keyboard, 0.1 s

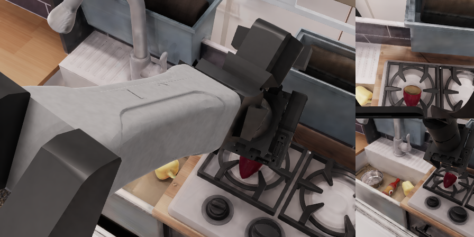R 103 543 335, 34 81 49, 88 -8 -48, 62. Camera 775, 0 81 58, 100 0 0

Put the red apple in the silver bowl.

> d2 f8 w4 j1 x1
